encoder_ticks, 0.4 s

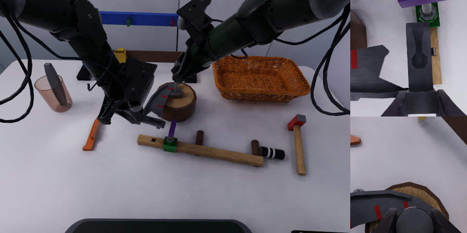R joints 28 104 -63 49 20 -75, 387 -39 160, 44 51 -74, 83 -54 12, 26. L joints -28 107 -66 -23 48 89, 282 64 95, -6 -33 -94, -97 24 -2, 24. Camera -19 -18 439, 65 -3 -76, 0 -100 3
2364,3236,1327,2609,2271,1197,26,1732,3268,1296,1791,2591,3062,24

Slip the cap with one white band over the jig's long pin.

2361,3273,1268,2478,2333,1342,0,1731,3274,1292,1785,2595,3067,0
